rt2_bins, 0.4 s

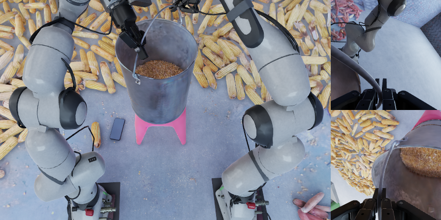R 491 -64 783, 14 62 -77, -81 -38 -45, 8. L 291 47 770, -78 -42 -46, -62 43 66, 8. Camera -359 -6 1521, 51 -1 -86, -4 -100 -1

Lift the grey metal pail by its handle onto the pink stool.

0 115 128 116 119 127 130 254 118 134 114 126 125 128 255
